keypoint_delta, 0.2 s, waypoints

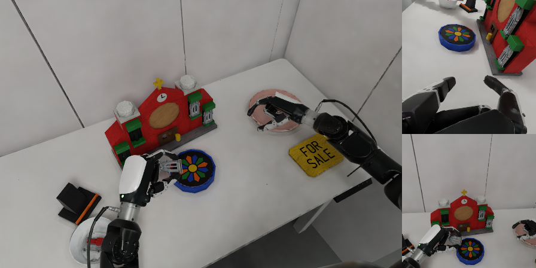R 169 695 570, -81 50 -30, -44 -19 88, 45, tips -10 117 178, -8 185 179, -9 118 108, -35 125 113, -59 129 105. L -70 653 382, 77 45 44, -11 -59 80, 31, tips 8 123 181, 8 176 179, 12 122 112, 39 125 116, 64 129 106. Camera 789, 0 80 60, 100 0 0

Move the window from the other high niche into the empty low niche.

R517492522517524502511525516t500501500i500499500 L498498500491533484482509519t500500500i500500500
